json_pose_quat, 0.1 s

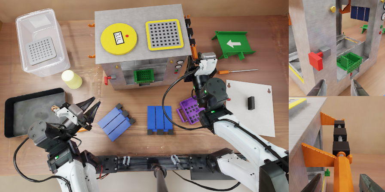R 388 -159 231, 99 9 -7, 9 -100 0, 34. L 224 210 205, 76 -64 -7, -65 -76 -1, 24. Camera 64 30 783, 30 0 -96, -2 -100 -1
{"right": {"position": [0.388, -0.159, 0.231], "rotation": [0.029, -0.730, -0.032, -0.682], "gripper": 0.034}, "left": {"position": [0.224, 0.210, 0.205], "rotation": [0.232, 0.685, -0.254, 0.642], "gripper": 0.024}}

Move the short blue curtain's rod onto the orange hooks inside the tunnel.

{"right": {"position": [0.388, -0.158, 0.231], "rotation": [0.028, -0.731, -0.033, -0.681]}, "left": {"rotation": [0.232, 0.686, -0.253, 0.642]}}
